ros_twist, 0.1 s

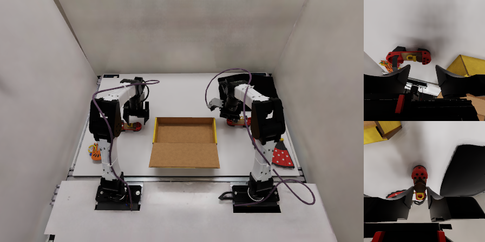R 385 -262 60, 7 -3 -100, 98 -17 7, 34. L 361 272 60, 3 21 -98, 8 -98 -21, 78. Camera -209 2 946, 54 2 -84, 1 -100 -2

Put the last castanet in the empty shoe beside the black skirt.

right_twist: {linear: {x: 0.000, y: 0.000, z: 0.000}, angular: {x: 0.00, y: 0.00, z: 0.00}}
right_gripper: {position: 0.024}
left_twist: {linear: {x: 0.004, y: -0.002, z: 0.001}, angular: {x: 0.00, y: 0.00, z: 0.00}}
left_gripper: {position: 0.078}
